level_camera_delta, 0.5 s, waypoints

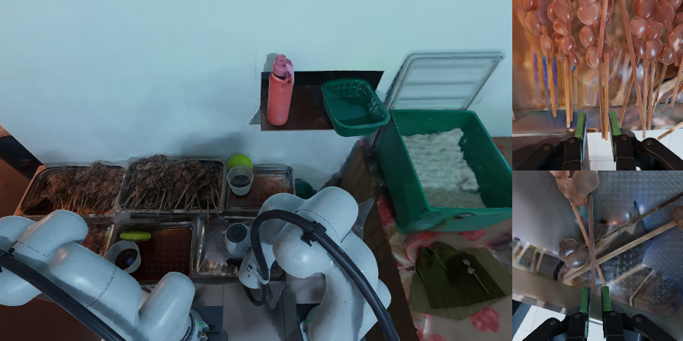R -58 1208 337, 2 100 0, 91 -2 41, 16. L -860 1172 327, 0 100 -4, 100 0 2, 28. Camera 1277, 0 83 56, 100 0 0

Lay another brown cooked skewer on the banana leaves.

R497535501500501502501 L505443498499500499499
